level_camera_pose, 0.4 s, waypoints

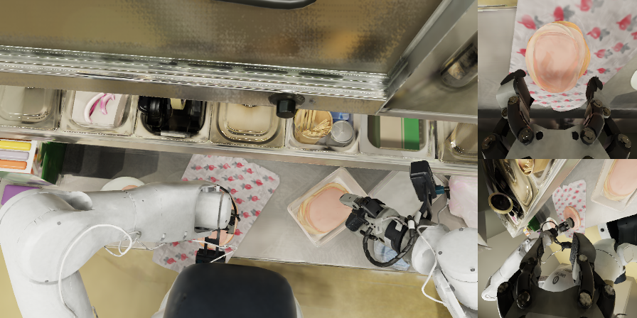R 208 762 115, -46 74 48, 51 67 -54, 44. L -66 1053 123, 1 100 1, -99 1 11, 88. Camera 1118, 0 96 26, 100 0 0
R552690279454574548551567446044 L483763281501600501401501511088

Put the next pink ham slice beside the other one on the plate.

L485772283501600500401501511088
